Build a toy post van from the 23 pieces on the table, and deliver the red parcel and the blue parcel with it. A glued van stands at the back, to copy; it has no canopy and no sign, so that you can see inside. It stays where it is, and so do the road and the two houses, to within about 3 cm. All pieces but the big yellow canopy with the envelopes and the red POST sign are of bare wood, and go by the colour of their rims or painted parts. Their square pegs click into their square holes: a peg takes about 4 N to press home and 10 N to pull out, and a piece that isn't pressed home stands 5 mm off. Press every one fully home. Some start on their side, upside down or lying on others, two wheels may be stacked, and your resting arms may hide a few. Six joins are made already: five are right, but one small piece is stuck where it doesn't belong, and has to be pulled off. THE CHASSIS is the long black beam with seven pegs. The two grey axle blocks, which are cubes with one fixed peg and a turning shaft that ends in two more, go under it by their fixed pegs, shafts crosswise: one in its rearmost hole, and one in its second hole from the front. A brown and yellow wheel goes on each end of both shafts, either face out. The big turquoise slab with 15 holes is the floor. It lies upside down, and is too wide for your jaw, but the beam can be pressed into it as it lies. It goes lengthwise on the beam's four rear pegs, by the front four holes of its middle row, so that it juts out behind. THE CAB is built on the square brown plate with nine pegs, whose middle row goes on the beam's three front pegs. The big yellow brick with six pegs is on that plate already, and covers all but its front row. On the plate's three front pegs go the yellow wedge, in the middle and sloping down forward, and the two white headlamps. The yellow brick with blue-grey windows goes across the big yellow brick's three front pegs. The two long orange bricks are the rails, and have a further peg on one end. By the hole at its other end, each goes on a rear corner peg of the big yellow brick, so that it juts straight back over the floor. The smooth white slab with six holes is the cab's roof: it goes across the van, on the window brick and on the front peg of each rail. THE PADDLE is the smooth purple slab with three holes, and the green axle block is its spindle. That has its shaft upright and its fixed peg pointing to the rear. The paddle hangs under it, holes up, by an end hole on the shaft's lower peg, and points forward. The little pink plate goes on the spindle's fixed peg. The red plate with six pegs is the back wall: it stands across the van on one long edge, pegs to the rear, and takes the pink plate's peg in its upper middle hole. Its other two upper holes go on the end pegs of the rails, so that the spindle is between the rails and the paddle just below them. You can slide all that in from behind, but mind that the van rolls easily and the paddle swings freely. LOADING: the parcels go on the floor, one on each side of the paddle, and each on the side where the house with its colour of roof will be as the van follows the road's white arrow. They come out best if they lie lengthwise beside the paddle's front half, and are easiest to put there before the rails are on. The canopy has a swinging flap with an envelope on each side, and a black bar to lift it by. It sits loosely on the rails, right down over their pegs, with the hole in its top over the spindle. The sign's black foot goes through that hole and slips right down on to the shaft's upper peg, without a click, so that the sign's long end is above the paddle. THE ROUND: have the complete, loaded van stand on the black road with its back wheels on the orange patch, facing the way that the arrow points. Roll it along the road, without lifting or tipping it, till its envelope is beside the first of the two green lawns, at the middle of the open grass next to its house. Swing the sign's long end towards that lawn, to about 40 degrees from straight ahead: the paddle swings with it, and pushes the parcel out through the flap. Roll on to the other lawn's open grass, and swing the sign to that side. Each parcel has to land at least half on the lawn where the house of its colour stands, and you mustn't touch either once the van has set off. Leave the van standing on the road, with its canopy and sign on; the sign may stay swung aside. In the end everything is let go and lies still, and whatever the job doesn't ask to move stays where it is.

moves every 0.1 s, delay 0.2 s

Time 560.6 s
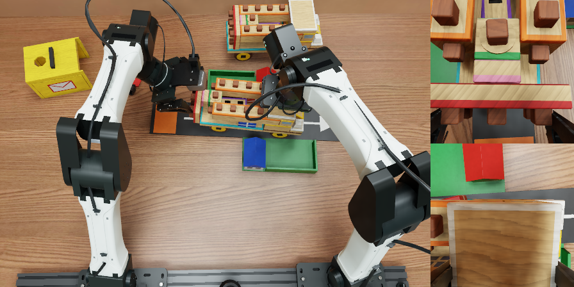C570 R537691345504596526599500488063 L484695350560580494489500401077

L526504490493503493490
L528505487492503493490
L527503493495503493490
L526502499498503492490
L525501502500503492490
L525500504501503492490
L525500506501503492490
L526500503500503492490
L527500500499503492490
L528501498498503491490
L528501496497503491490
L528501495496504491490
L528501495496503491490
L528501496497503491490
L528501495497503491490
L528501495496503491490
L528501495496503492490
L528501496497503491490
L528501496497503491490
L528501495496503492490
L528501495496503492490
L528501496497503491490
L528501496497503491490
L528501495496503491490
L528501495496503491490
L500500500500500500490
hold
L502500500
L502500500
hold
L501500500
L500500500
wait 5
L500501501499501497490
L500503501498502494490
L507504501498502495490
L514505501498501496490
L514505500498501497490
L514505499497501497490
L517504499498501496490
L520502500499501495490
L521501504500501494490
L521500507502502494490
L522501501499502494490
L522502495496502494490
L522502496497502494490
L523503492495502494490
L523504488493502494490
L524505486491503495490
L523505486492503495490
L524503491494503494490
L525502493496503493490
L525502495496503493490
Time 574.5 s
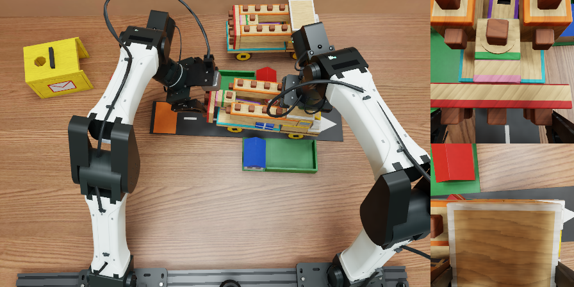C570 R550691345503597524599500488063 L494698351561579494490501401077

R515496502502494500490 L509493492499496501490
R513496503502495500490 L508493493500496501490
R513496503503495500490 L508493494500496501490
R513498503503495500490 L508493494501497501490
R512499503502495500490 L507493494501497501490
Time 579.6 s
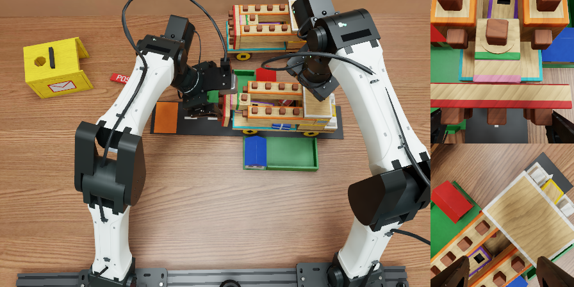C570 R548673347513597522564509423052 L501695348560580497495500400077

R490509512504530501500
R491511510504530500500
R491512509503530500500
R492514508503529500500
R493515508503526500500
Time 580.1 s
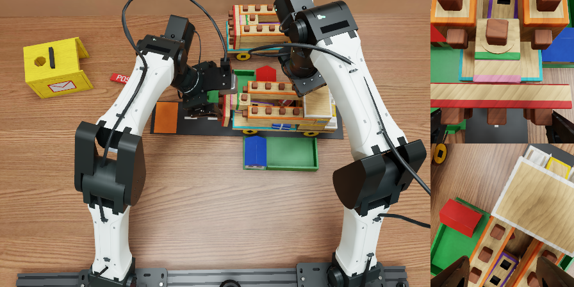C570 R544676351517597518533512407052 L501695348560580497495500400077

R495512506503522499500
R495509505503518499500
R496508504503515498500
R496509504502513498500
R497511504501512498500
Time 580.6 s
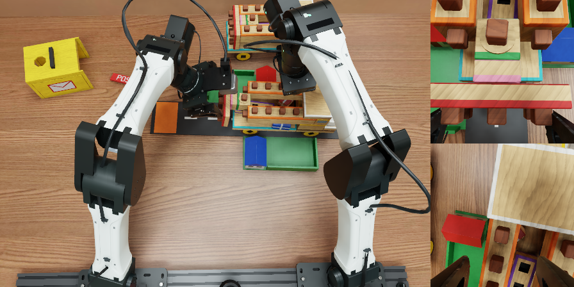C570 R543681352519597515508514401052 L501695348560580497495500400077

R497512504501512498500
R497509503501509497500
R497506502501506497500
R497504502501503497500
R498504502501502497500
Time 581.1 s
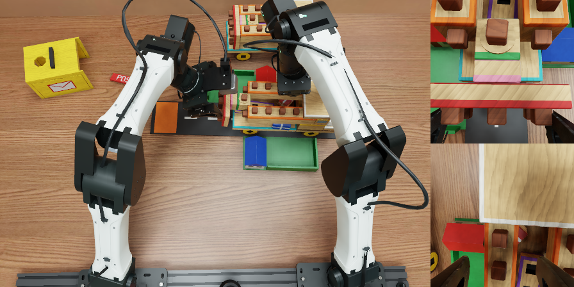C570 R543683352520597513496514401052 L501695348560580497495500400077

R498504502500501496500
R498504502500501496500
R498504502500501497500
R499501502
R500498502
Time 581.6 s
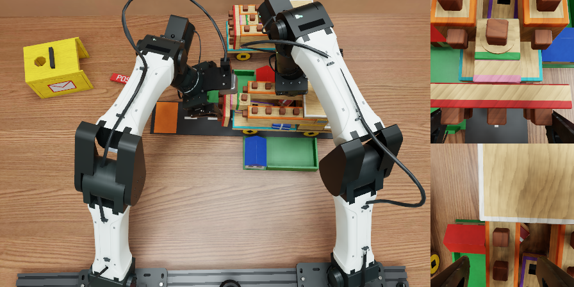C570 R542685353522597513495514401052 L501695348560580497495500400077

R500498501
hold
hold
hold
R503510501498499498500
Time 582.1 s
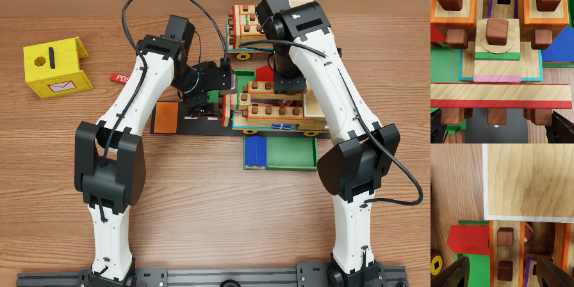C570 R542684353523596514494516401052 L501695348560580497495500400077

R506519503496499496500
R508528502494499494500
R510531500493500493500
R508524499494500495500
R509519499494500495500
R509517498494500495500
R508515499496500496500
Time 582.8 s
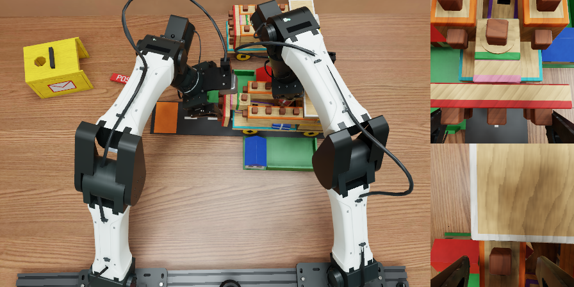C570 R544693354529595507495509401052 L501695348560580497495500400077

R507512500496500496500
R507509499497500496500
R507511500496500496500
R506509501497500497500
R506508501498500498500
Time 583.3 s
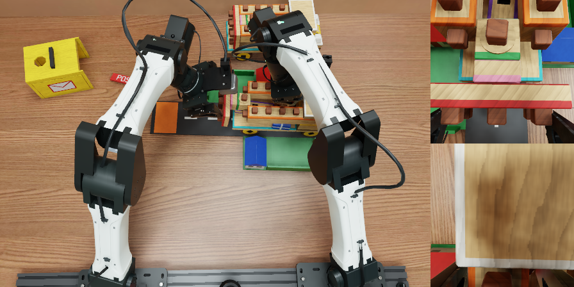C570 R545698353534594501496503400052 L501695348560580497495500400077

R505506502
R505504501
R505504501
R505504499
R505504499
R505504499
R505504499
R504503500
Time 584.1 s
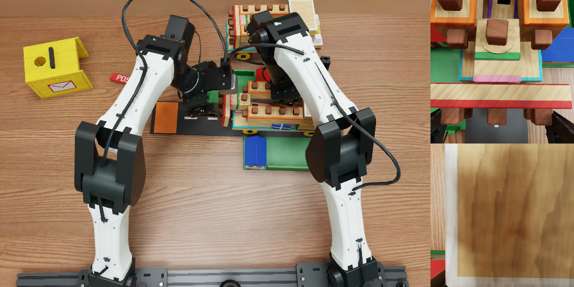C570 R546700353536593500496501400052 L501695348560580497495500400077

R503502499
R502501499
R502501499
hold
hold
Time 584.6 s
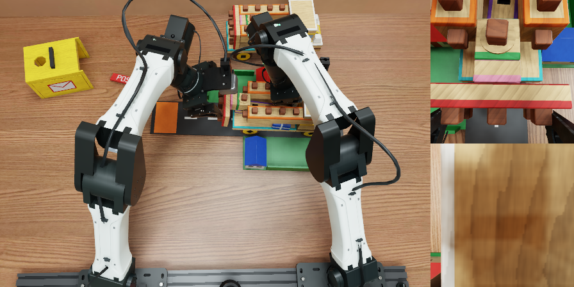C570 R546701353536593500496502400052 L501695348560580497495500400077

hold
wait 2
R500499500499500501495
R500500501499501501495
R500500501499501501492
R498500503500501501495
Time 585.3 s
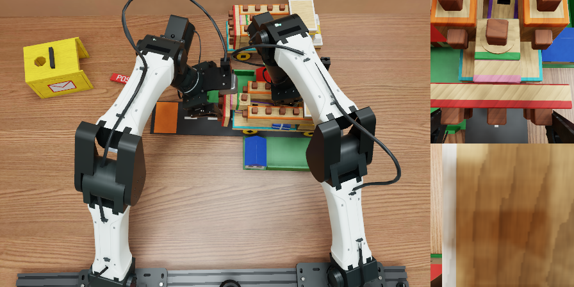C570 R547701353536593499496500400046 L501695348560580497495500400077

R498499502
R498500502
R498500502
R498500502
R498500501501501501495
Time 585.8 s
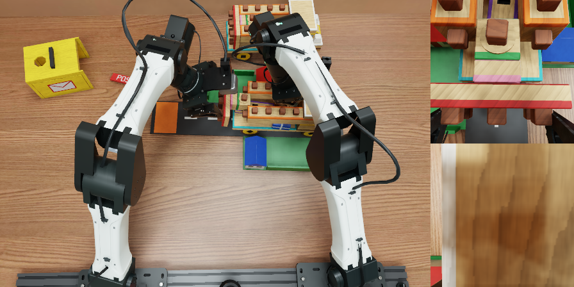C570 R547701353536593498496500400043 L501695348560580497495500400077

R499500501501501500495
hold
hold
hold
hold
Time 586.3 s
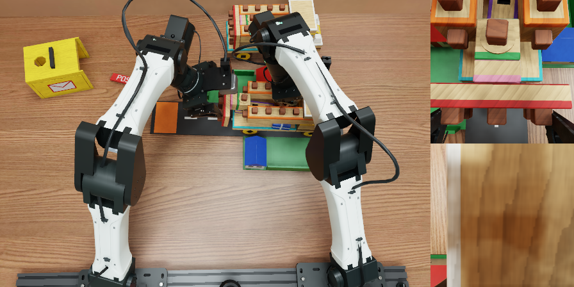C570 R547701353536593499495500400039 L501695348560580497495500400077

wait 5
R499500500500499500494
R497500499500499500494
R496500499499499501500
R495501499499500503500
R493502501500500506504
R493504502500500508500
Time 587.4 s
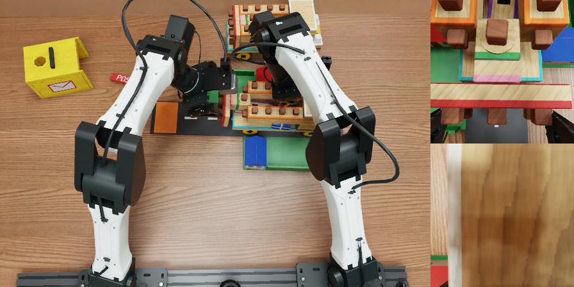C570 R547701354536593499495501400034 L501695348560580497495500400077

R492504500500499511500
R491504498500499513500
R492502495499498513500
R491498494499498512500
R492497495499497511500
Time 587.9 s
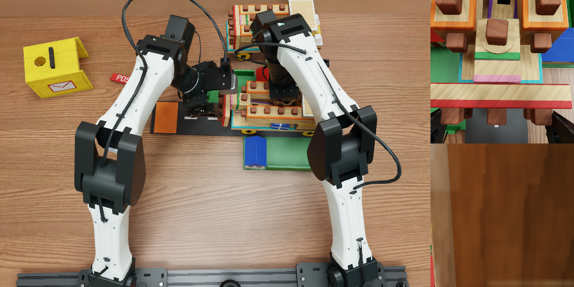C570 R543704355525597500493501400039 L501695348560580497495500400077

R494496495499497509500
R493496495499497507495
R493496495499496506495
R494497495499497505495
R494497495499497505500
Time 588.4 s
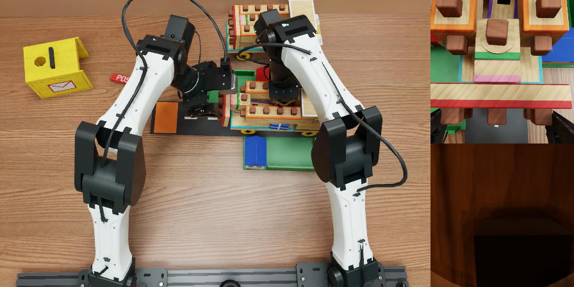C570 R542704354519598500493501400035 L501695348560580497495500400077

R494497495499497505500
R494497496499497505500
R494497496499497505500
R495497496499498505500
R495498496499498504500
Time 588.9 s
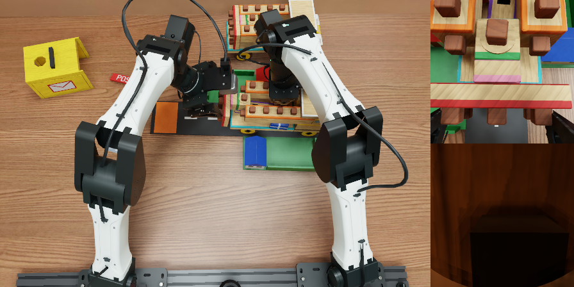C570 R541704354518598500494501400033 L501695348560580497495500400077

R500500500500500500500
R500500500500500500500
hold
hold
hold
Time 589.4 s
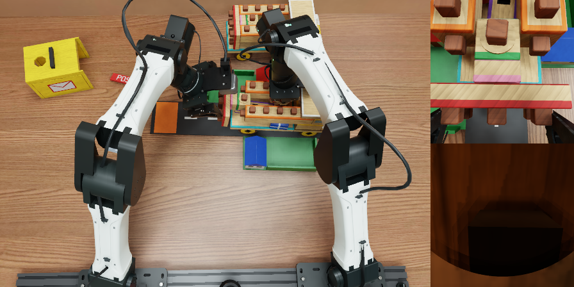C570 R541704354515599500495501400033 L501695348560580497495500400077

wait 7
R500500499500501500508 L498500500
R501500499499501501508 L496500500
R498500499499501501505 L495500500
R493500498 L495500500
R491500499 L495500500
R491500500 L496500500
R490500501500501501495 L497500499
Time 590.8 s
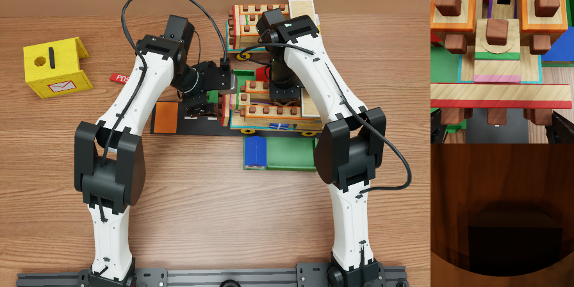C570 R541703354515599500495501400041 L500695348560580498495501400077

R491500501500501500495 L498499499
R492501501500500500493 L498500499
R494502502
R496502502
R496502502
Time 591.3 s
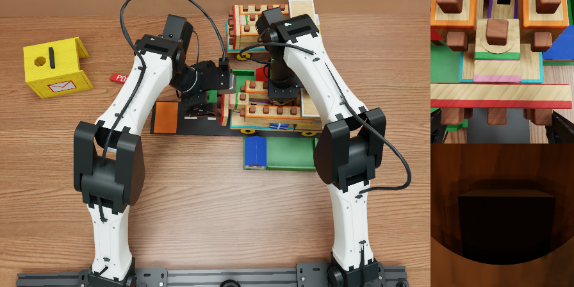C570 R539703354512599500494500400032 L500695348560580498495501400077

R497502502
R499503501
R501502501
R501502501
R501502501
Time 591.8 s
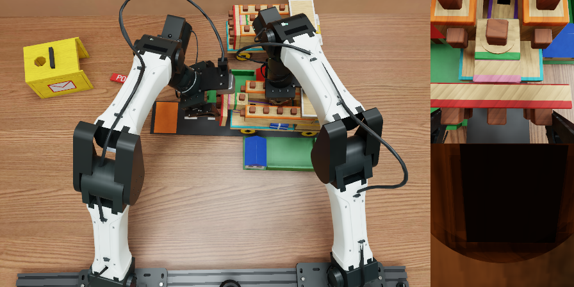C570 R538703354512599500494501400032 L500696348560580498495501400077

R501502500 L501498500
hold
R502501500500500499514
R504500500499501499514 L501498500
R505495501501501499509
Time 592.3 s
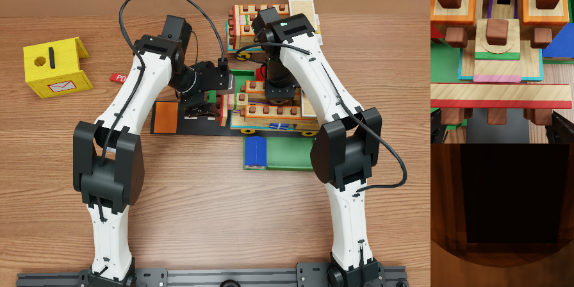C570 R538703354513599500494501400039 L500696348560580498495501400077

R504490502
R504481502504500499500
R503472503507500499500
R504465503509500499500
R505459503510500498500
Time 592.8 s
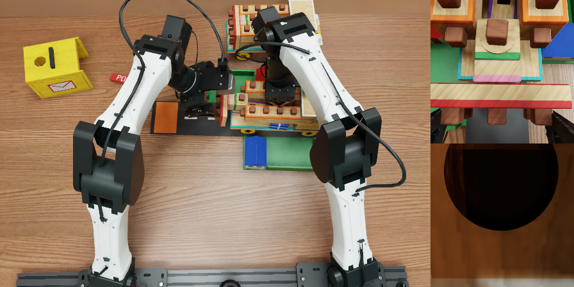C570 R538702354514599500494500400048 L500696348560580497495500400077

R505455503512500498500
R505457504512501499500
R505458502511501498500
R506460502510501498500
R505461502510501498500
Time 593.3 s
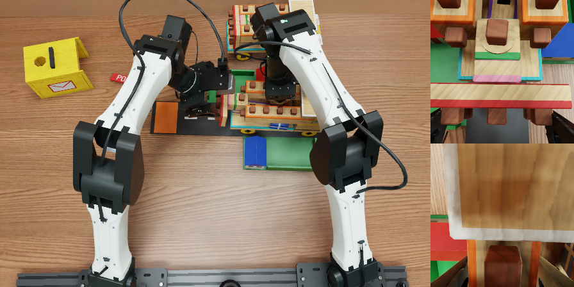C570 R538698354516599503495504400048 L500696348560580498495501400077

R505461502510501499500
R506462501510502499500
R506462501510502499500
R506461501510502498500
R505463501510501499500
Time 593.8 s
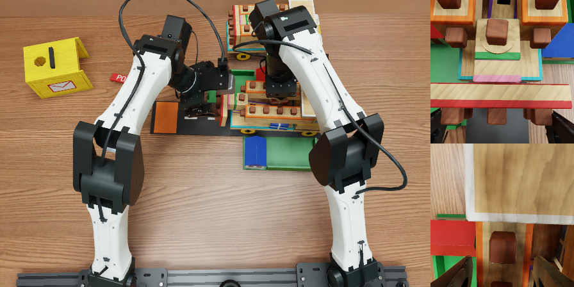C570 R538694354519598505496506400048 L500696348560580498495501400077

R505467501509501500500
R505471501508501500500
R505472501508501500500
R505472501508501500500
R505472500508501500500
R504475500507501501500
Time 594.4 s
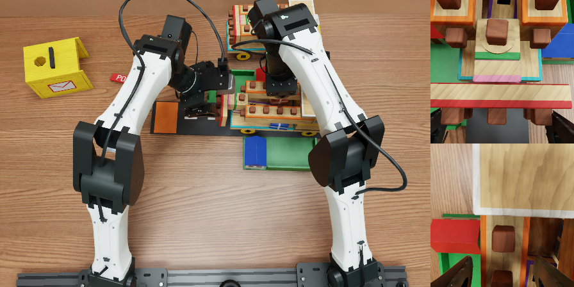C570 R538691354520598507496508400048 L500696348560580498495501400077

R503482500505501500500
R502493500
R501502500
R501504500
R500504500
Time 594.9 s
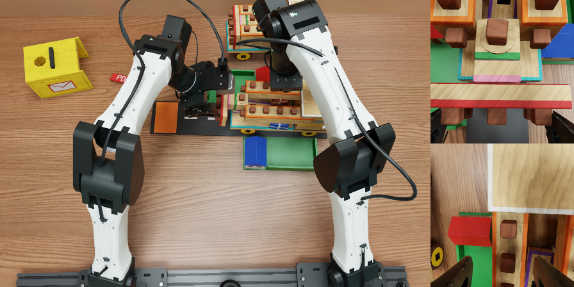C570 R539684354520597514495515401048 L500696348560580498495501400077

R500503500
R500503500
R500503500
R500503501
R500503501
R500503501
R500503501
R499496502502500501500
R499488504505500502500
R500485503505496501500
R501481502505492499500
R503476500506486496500
R504470499507480494500
R506467494508476493500
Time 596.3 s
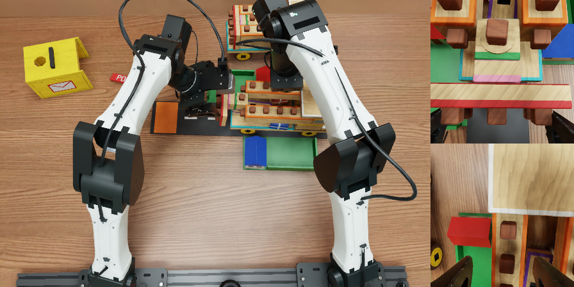C570 R540683355520597515499516401048 L500695348560580498495501400077

R508471490506473491500
R510477487504472489511
R511483487503472488511
R512487486502472488517
R512488485502472488512
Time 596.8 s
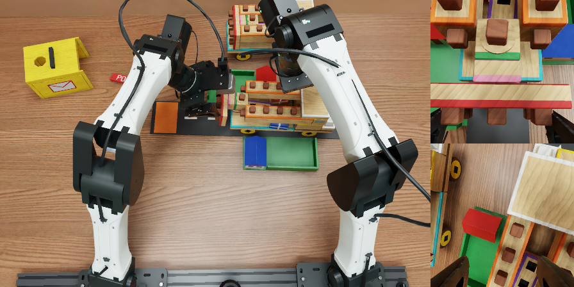C570 R542674353521593530528524407058 L500695348560580498495501400077

R513490484502471488517
R514492484503471488512
R515495483502472488517
R517497483502472487512
R517501484501472487506
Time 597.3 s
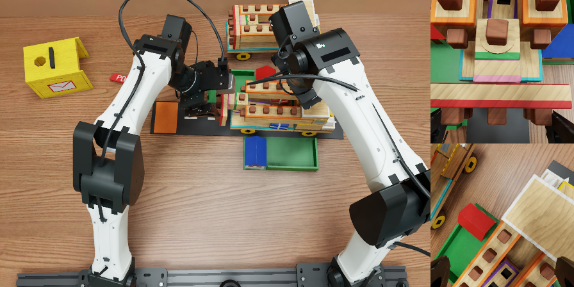C570 R545672349519589542560523423087 L500695348560580498495501400077

R518503485501473487500
R518506486501473487500
R516508486501473488500
R514511487501472489500
R512514488501471489500
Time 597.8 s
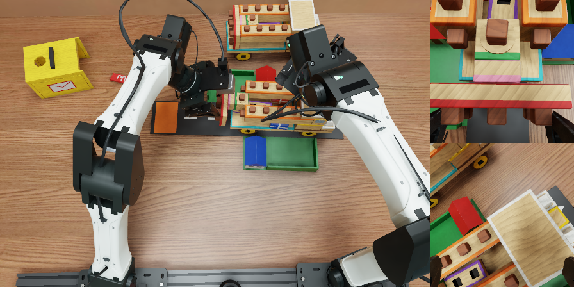C570 R550673344516584552583517447093 L500695348560580498495501400077

R509516489500472489500
R507516490500474490500
R505514492500478492500
R504512494500482494500
R502510495500484495500
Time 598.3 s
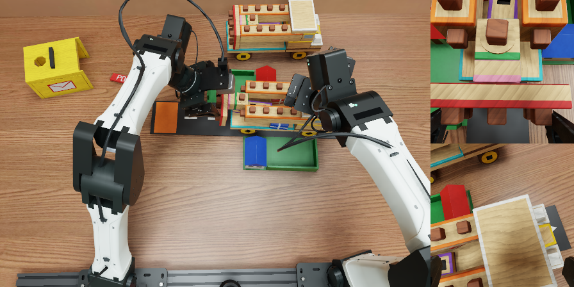C570 R554678342510581558596507474093 L500695348560580498495501400077

R502510496500485496500
R502510496500486496500
R502510496501487497500
R501507495501490498500
R501504495500493499500
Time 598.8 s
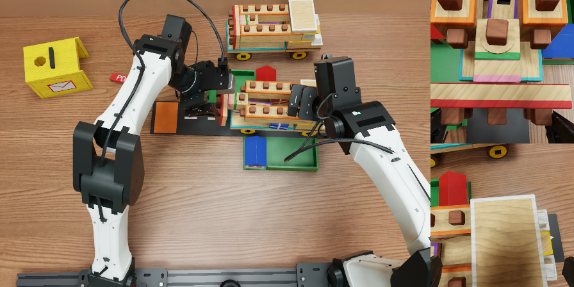C570 R555682343506580560599501489093 L500695348560580498495501400077

R500501496500495500500
R500500496501496501500
R501500496501497501500
R501500496
R501500497
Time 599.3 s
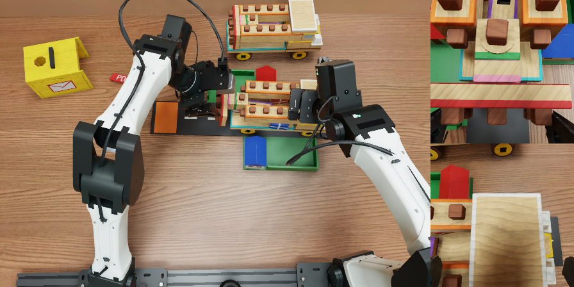C570 R555683342504580560600500494093 L500695348560580498495501400077

R500501498
hold
hold
hold
hold
